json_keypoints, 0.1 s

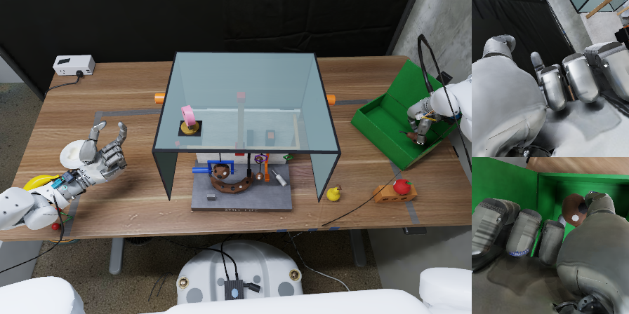R 530 -589 85, -39 -47 -79, -91 31 26, 37, tips -64 -142 230, -63 -190 231, -28 -145 132, -7 -147 129, 13 -153 122. L 525 322 240, 30 -47 83, 24 -81 -54, 30, tips -67 148 218, -68 187 219, -33 152 123, -12 153 120, 8 160 113. Camera 33 31 868, 51 -3 -86, -7 -100 0
{"right": {"points": [576.2, -532.0, 180.2, 555.6, -597.6, 77.8, 503.4, -579.7, 92.8], "thumb": [-64.1, -141.7, 230.4], "index": [-62.8, -190.1, 231.0], "middle": [-28.2, -145.2, 131.7], "ring": [-7.3, -147.0, 129.1], "little": [12.6, -153.1, 122.2]}, "left": {"points": [488.4, 377.9, 140.4, 530.4, 301.8, 226.7, 518.7, 341.9, 253.5], "thumb": [-66.9, 147.9, 217.8], "index": [-67.7, 187.2, 219.1], "middle": [-32.9, 152.4, 122.9], "ring": [-11.6, 153.3, 120.2], "little": [8.1, 159.7, 113.4]}}

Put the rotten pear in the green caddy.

{"right": {"points": [575.1, -531.1, 163.8, 536.9, -590.7, 66.4, 518.6, -584.4, 71.8], "index": [-62.8, -190.0, 231.0]}, "left": {"points": [488.3, 377.9, 140.4, 530.6, 301.1, 226.2, 518.5, 342.6, 254.0], "thumb": [-66.6, 148.8, 217.6], "index": [-67.4, 186.5, 219.0], "ring": [-11.6, 153.4, 120.1]}}
